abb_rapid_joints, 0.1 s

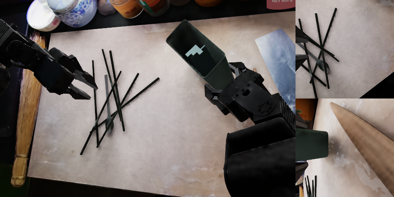R joints 21 -11 14 -119 -165 -36 -33, 358 -81 79, 57 56 -61, -71 71 -1, 58. L joints -16 55 -39 -112 -22 5 -84, 323 222 135, -17 -23 -96, -84 54 2, 21. Camera 144 -195 735, 23 39 -89, 9 -92 -37
T_ROB_R: MoveAbsJ [20.8,-11.1,14.4,-118.7,-164.5,-36.2,-33.4], vmax, fine, tool0;
T_ROB_R: g_MoveTo 57.5;
T_ROB_L: MoveAbsJ [-16.2,55.2,-38.7,-111.8,-21.9,4.9,-84.2], vmax, fine, tool0;
T_ROB_L: g_MoveTo 20.8;

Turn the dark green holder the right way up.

T_ROB_R: MoveAbsJ [20.8,-11.4,14.8,-118.8,-163.8,-37.9,-33.6], vmax, fine, tool0;
T_ROB_R: g_MoveTo 18.3;
T_ROB_L: MoveAbsJ [-17.2,54.4,-39.9,-111.3,-23.2,3.2,-84.9], vmax, fine, tool0;
T_ROB_L: g_MoveTo 19.7;
